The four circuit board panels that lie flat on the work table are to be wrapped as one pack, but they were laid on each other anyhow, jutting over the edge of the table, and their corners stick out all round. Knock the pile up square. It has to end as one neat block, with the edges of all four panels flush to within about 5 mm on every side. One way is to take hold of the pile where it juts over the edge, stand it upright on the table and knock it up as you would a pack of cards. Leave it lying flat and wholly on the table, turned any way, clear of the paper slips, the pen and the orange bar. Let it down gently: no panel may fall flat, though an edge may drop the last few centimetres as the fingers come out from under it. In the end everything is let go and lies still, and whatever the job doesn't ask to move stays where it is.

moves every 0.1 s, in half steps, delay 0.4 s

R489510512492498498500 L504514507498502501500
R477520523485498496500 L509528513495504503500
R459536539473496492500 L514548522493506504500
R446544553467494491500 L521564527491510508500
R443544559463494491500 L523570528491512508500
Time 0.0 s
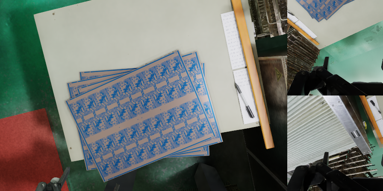C597 R625618148516589543406502533088e562572014 L472615202513588545406497534087e437572057

R442544561462494489500 L523570528491512508500
R442544561462494489500 L522568526492512510500
R442546561462494487500 L521568524492514510500
R456532546472496490500 L517552518496512508500
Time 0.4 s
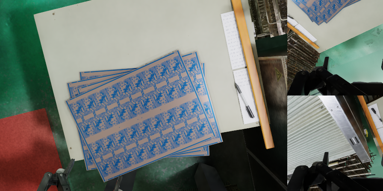C597 R617625154520593531405510529088e563566021 L474623205512590541407496537087e438568062

R455532544473494489500 L516552516494512506500
R454534543473492489500 L514554514494512506500
R445540544472490487500 L513560516493514507500
R453532538478494488500 L511552512494512506500
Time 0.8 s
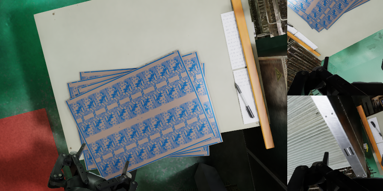C597 R609633162524596517405519523088e566557033 L476633209510593537409494540087e440562069

R451536538479492487500 L509556511494512506487
R448540537479490487500 L507558510494512506487
R442546539481488486500 L507564510493514504490
R452536532485492488500 L506554508493512504500
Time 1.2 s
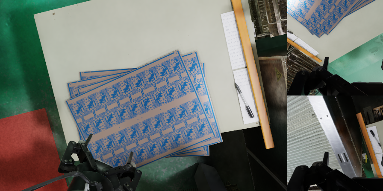C597 R602639166527596509405526516088e567553043 L476639210508594533410493544087e441558075

R449538532487490487500 L504556507493512504488
R446542531489488488500 L502558506494514506488
R438548534488484486500 L501564504494514506491
R448538530492488488500 L501554502495512503500
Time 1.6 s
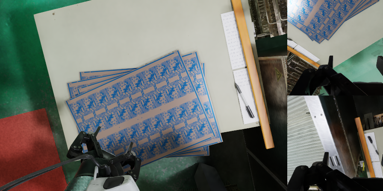C597 R594647171532595503405532508088e569549053 L476647212507595529412492547074e443554081

R445542529496486491500 L500556500493512504487
R443546531501482490500 L497558499493514504487
R437554532502480489500 L494562499494514506490
R446546527503484491500 L496552498495512503500
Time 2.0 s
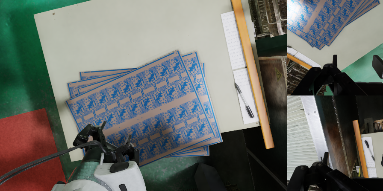C597 R586654174537593500407537499088e571548062 L476656213505597526414491551062e444551088

R443550523506482491500 L494554494495512503488
R441552523509478492500 L493556493495514503488
R432558521511474491500 L490562492493514504491
R444550513510480493500 L493552493495512503500
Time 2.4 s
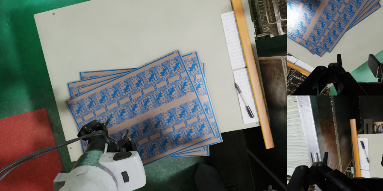C597 R578661176541591502409541491088e572547069 L474664213504598522417491555049e446549095

R442554507513478494500 L490554492496512505488
R444556506517474493500 L488558489496514505488
R437564503520470494500 L484564487493516504490
R432570495523468494500 L478572481492516506487
